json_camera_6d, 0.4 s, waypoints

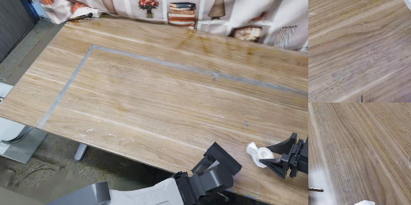R 353 169 633, -69 -21 69, 62 -68 40, 44. L 188 222 685, 56 -19 80, 69 65 -33, 6. Camera 733, 0 -49 -87
{"right": {"position": [0.353, 0.169, 0.633], "rotation": [-0.384, -0.704, -0.598, 0.617, -0.677, 0.402], "gripper": 0.044}, "left": {"position": [0.188, 0.222, 0.685], "rotation": [0.459, -0.735, -0.499, 0.687, 0.650, -0.325], "gripper": 0.006}}

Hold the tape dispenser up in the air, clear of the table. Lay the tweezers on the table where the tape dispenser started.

{"right": {"position": [0.353, 0.169, 0.633], "rotation": [-0.382, -0.708, -0.594, 0.617, -0.674, 0.407], "gripper": 0.000}, "left": {"position": [0.206, 0.216, 0.674], "rotation": [0.405, -0.744, -0.532, 0.699, 0.627, -0.345], "gripper": 0.000}}
